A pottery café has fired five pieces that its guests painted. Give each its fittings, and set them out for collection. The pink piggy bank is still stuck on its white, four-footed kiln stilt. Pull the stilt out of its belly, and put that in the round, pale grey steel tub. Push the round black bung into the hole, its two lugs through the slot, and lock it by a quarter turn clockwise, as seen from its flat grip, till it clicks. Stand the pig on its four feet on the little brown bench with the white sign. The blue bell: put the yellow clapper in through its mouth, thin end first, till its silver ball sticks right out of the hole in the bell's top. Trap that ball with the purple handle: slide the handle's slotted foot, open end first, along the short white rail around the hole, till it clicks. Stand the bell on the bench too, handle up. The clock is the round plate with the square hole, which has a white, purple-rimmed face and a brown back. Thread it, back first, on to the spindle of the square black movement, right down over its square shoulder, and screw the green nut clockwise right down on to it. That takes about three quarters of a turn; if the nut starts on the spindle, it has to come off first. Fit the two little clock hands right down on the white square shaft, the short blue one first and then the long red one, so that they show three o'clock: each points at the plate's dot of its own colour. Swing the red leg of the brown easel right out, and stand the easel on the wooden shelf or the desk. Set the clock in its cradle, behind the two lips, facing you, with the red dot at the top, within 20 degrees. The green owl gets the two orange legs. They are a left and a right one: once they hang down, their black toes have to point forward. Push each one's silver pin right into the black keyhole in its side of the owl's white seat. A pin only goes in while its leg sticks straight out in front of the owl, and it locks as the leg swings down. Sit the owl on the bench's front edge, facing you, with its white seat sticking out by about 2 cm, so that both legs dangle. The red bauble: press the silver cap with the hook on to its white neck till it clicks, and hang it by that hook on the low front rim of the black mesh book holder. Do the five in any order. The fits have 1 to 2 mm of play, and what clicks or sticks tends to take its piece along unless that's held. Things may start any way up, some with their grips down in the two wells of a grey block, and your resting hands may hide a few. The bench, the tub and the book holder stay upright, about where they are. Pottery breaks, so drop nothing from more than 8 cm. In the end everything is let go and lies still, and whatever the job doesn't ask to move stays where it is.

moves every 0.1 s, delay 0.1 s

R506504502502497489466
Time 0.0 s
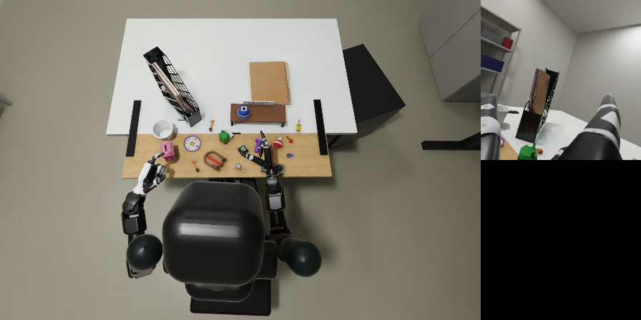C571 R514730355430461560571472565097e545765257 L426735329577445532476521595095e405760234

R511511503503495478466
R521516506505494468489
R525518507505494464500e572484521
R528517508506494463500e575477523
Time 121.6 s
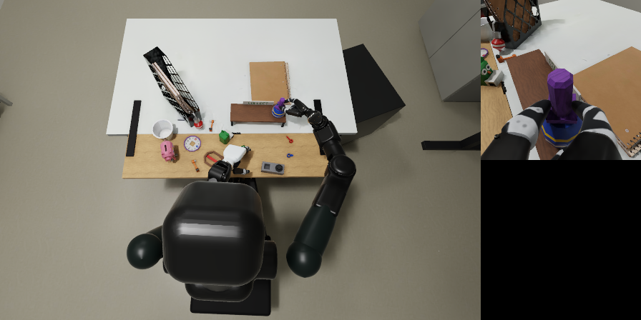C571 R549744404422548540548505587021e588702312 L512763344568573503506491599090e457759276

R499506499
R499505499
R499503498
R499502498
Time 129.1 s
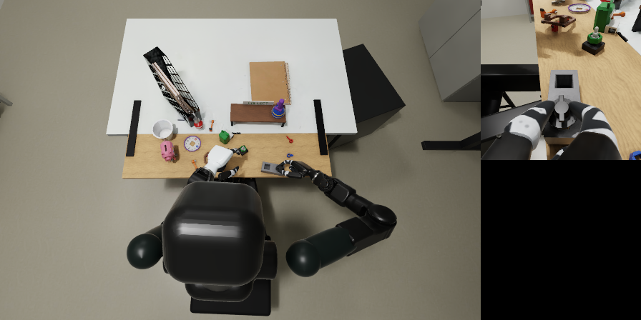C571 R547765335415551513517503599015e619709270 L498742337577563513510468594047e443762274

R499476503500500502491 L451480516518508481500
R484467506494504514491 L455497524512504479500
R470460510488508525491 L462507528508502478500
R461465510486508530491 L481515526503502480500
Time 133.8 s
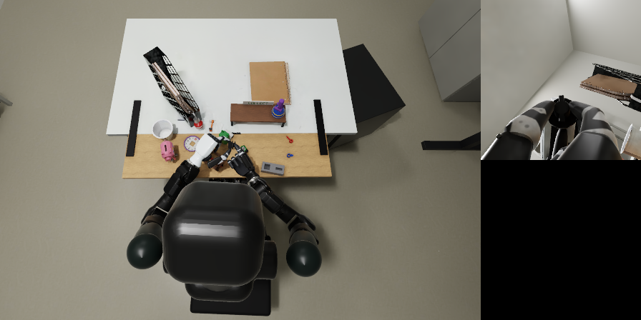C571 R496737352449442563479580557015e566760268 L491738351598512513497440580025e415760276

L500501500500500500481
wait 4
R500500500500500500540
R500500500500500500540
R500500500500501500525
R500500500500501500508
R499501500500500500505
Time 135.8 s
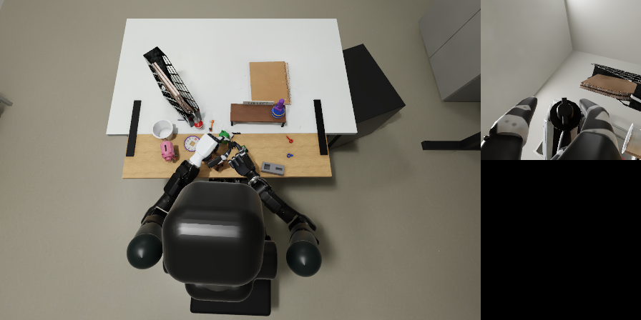C571 R502734353450442565479580555045e570759266 L491738351598513513497440580025e415760276

R533467467496507488500
R527462452498506489500e524498473 L506506499502504511490
R526466449498506490500e518500472 L511513498504507521490
R531471450503503494500 L515514498506510528490
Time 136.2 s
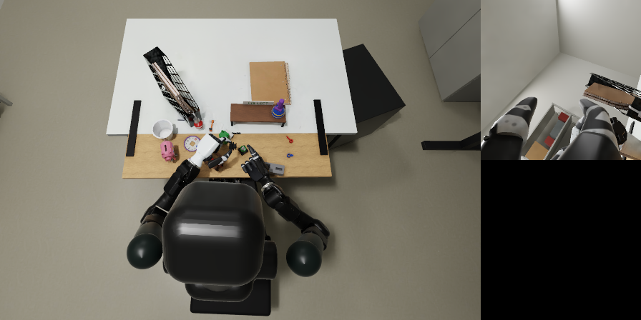C571 R512720339449454573498585553045e582756260 L494742350596526508509440579025e414758280

R535473451509500497500 L518513498507511531490
R547499471503499498500 L519513499507512532490
R553523489494498499500 L520513500507513532490e499469547
R546540513493498501500 L522512500508513532490e507467549
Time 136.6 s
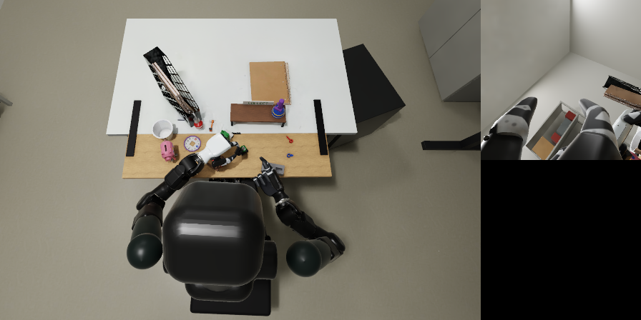C571 R524713326448447567494580559045e592752249 L500750348580560499543445572025e412751291

R535548528495497503500e520483487 L523511500509513532490
R522545532497497505500e501499500 L524511500508513532490
R511537528499496507500 L526511498507513531490
R504526521500497507500 L527511498507513530490
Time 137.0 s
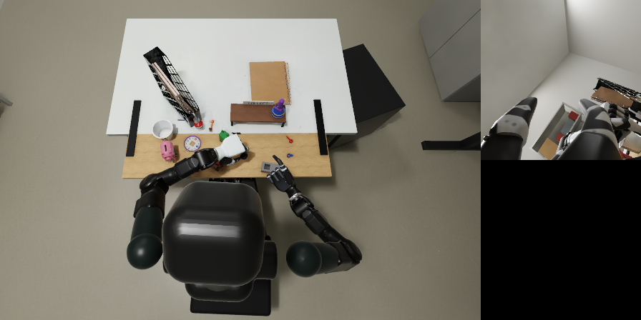C571 R537728334448445566485582556045e601745244 L506758347544590495575467557025e419739308

R503516518501498505500 L526511498507513530490e543460537
R499507509501498503500 L522514499506511524490e538465529
R499501504 L518516501506509519490
L510520501503504510490
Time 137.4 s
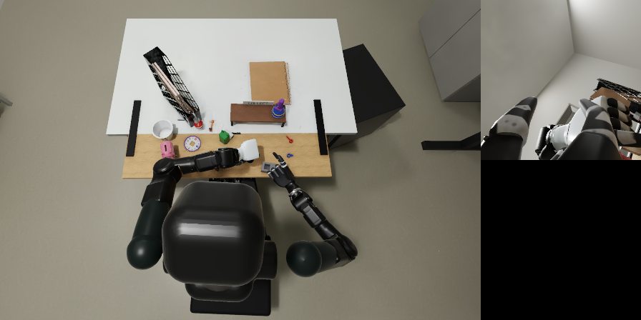C571 R539734339449442564480580557045e599747247 L514765346508600500590493543025e433728319

L506522499501502503490
L501515500e500498501
L497510501e497493504
L496505503
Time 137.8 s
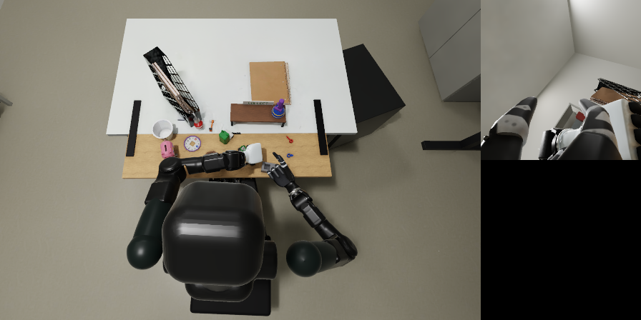C571 R538734340449442563479580557045e599747247 L516773345502600500592498539025e437727319

L497503504
L499502502
L499502501
hold
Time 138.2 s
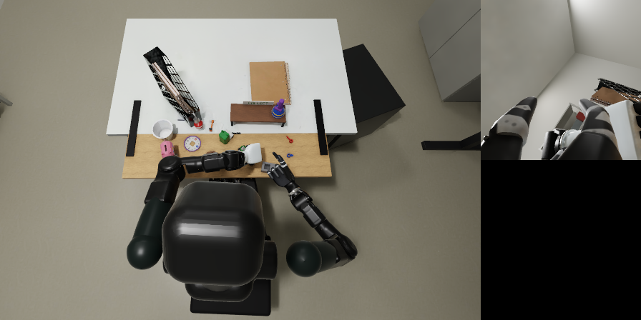C571 R538734340449442563479580557045e599747247 L516773346502600501592498540025e437726320

hold
L499500501500499500540
L499500501500499500540
L499500501500499500530
L499500501500500500511
L500500500500500500506
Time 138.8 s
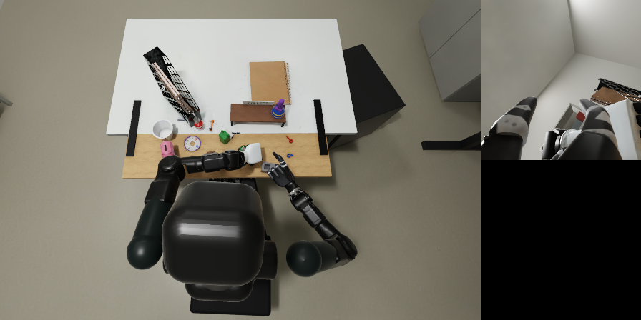C571 R538734340449442563479580557045e599747247 L516773346502600501592497540055e437726320

hold
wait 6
L497484498
L495468497
L496466499
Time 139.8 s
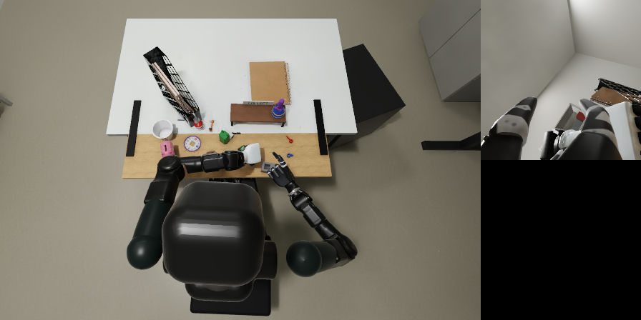C571 R538734340449442563479580557045e599747247 L514769344501600500592500540057e436724321

L497472502
L498486501
L499494501
Le498495503
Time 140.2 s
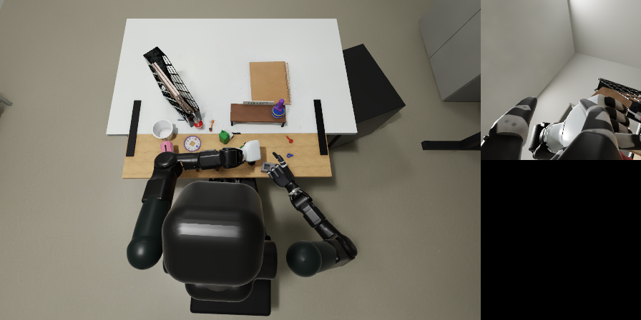C571 R538734340449442563479580557045e599747247 L514762345501600501592498540057e434721323

hold
L499499501
hold
hold
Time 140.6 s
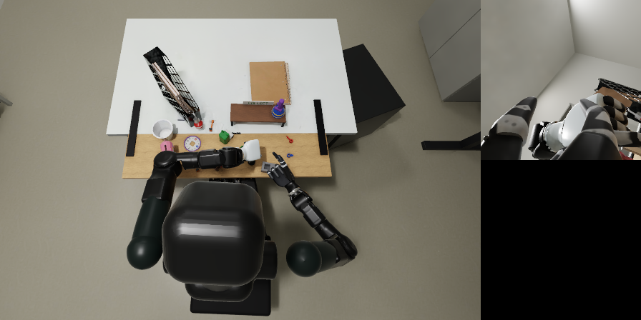C571 R538734340449442563479580557045e599747247 L514762345502600501591498541057e431721322

L492485495496497489500
L484470490493494478500
R487499500509501491525 L471464492491491470500
R474498499518502483525 L463466492489490468500
R465497500524502480513 L455470495490488467500
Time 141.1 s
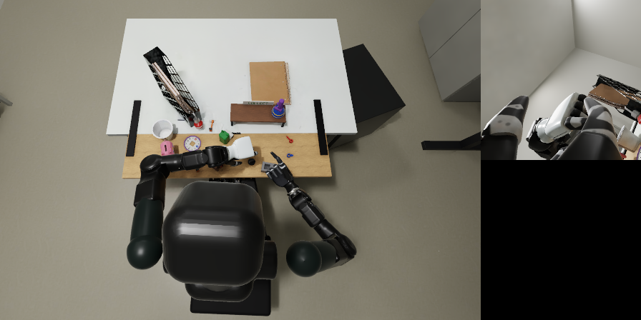C571 R533734339441442557490575566066e597748249 L508747341540591490582470549058e416725316

R462497501526502479505 L451474498491487468500
R461497503527502479500 L445481498491486468500
R461497503527502478500 L440486499492485468500
R461497503527502478500e473512518 L435498496492483470500
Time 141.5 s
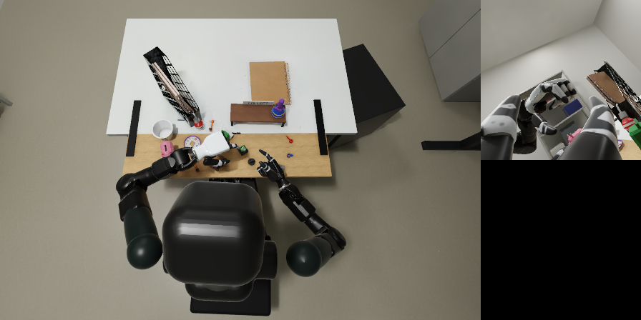C571 R518735338422449537513545588068e590752256 L490733341580560491551443564058e395735297

R462497504528502478500e472512517 L433507493492482470500
R461499502527501479500 L442523482492482470500e485535408
R459499501527501479500 L450537473491482470500e500536405
R461498503527502479500 L474553461488485471500
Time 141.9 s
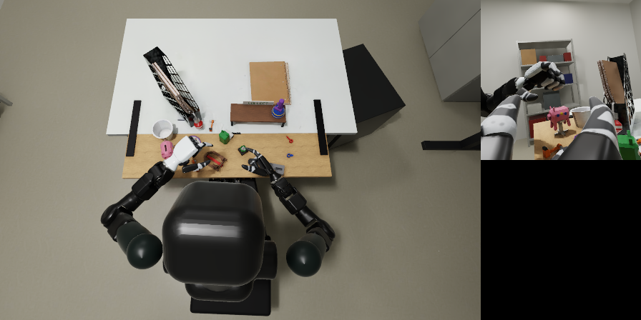C571 R504737339409466524523507597068e583755263 L470732339597524506512433573058e385744272

R462498503527501478500 L495563453486488474500
R462497502528501478500e481499524 L517559453486493479500
R462496502529501478500e481498524 L529552457487496483500e534518458
R460497501528501479500 L533538469490499488500e525512481
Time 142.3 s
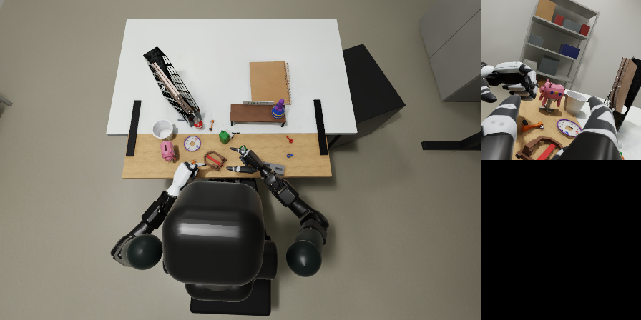C571 R487740339402496517517457589068e576754274 L469753321598491519479448583058e394756245

R460497501528501479500 L533529478493502493500
R461497502528501479500 L525518487496502495500
R461496501529501479500 L519512491496501496500
R460496501529500479500 L511507494498501498500e498500508
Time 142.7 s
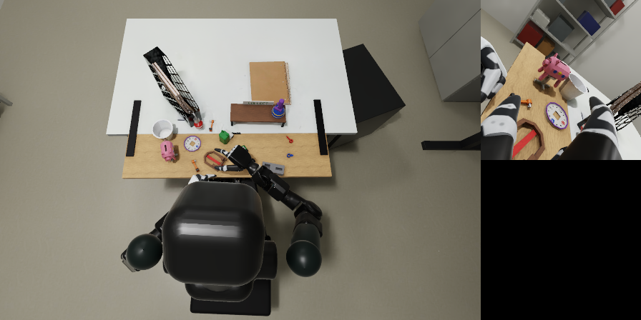C571 R475744340405521522500429570068e571752282 L477761316597486518477455586058e401759241

R459496500529500479500 L505504497e491497512
R459498501529501478500 L502503499
R458498500528500478500
R457497500528500478500
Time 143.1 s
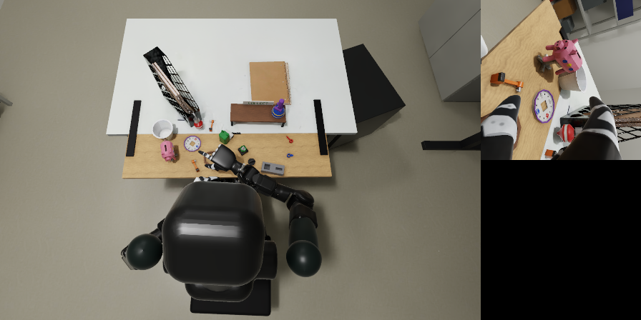C571 R460748341417543536471412539068e562747293 L480762314597484517477456587058e400759243

R456497500528500478500e455493514 Le492497510
R455497499528499478500e450496507 Le491496511
R453502493526499479500
R453504491526499479500
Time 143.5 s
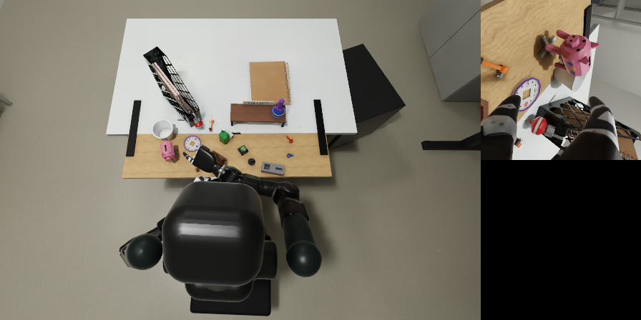C571 R446750343436552557440420507068e547743300 L480762314597485517477456587058e398758245

R454501494526499480500
R460499496522499483500e453489500
R465499495519499486500e459492495 Le493497510
R474501494512499490500 Le492496510
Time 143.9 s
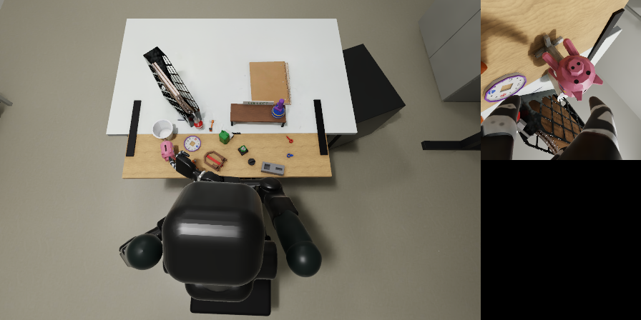C571 R432754343452547574419443484068e531739302 L480762314597484518477457587058e398758246

R480501494508499493500
R489497497505500497500
R495498498
R498498500
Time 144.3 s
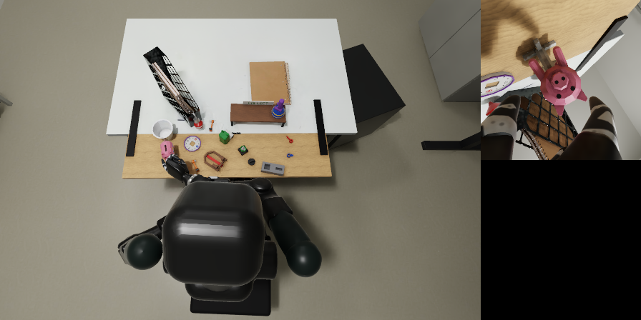C571 R426754341456545578415451480068e523737302 L480762314597485517478456587058e397758248

hold
hold
hold
hold
